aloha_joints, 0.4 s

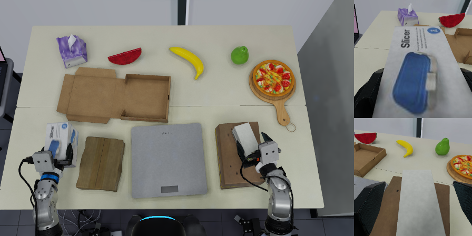R joints -9 -54 -35 -18 53 52 23, 322 -275 192, 92 26 -28, 27 -96 -1, 81. L joints -5 59 35 -11 -55 50 -9, 334 337 156, 95 1 -32, 2 -100 3, 71. Camera 65 -31 1081, 36 -2 -93, -4 -100 0
[-0.080, 1.023, 0.619, -0.185, -0.961, 0.864, -0.152, 0.87, -0.156, -0.950, -0.614, -0.318, 0.918, 0.912, 0.407, 0.99]

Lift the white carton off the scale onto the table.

[-0.036, 1.020, 0.603, 0.173, -0.769, 0.539, -0.436, 0.73, -0.156, -0.950, -0.614, -0.318, 0.918, 0.912, 0.407, 0.99]
